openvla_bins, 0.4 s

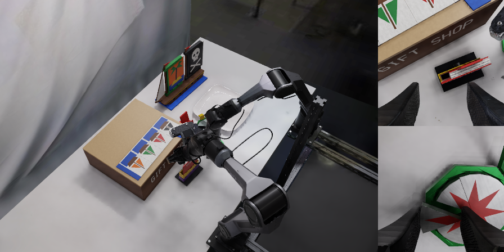R 94 94 1357, 1 54 84, 22 -82 53, 38. L -14 102 1132, -25 26 93, 88 -33 33, 47. Camera 1158, 0 -61 -79

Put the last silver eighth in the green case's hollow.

129 128 128 129 129 126 127 128 128 128 128 128 128 119
